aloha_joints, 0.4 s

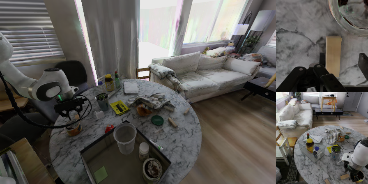R joints 13 9 3 -152 -2 162 -51, 401 127 46, -1 0 -100, -93 36 1, 54. Camera 240 -518 606, 67 47 -57, 58 -82 0
[0.234, 0.162, 0.059, -2.647, -0.037, 2.826, -0.892, 0.61]

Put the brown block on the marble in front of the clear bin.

[0.228, 0.170, 0.061, -2.629, -0.030, 2.828, -0.917, 0.61]
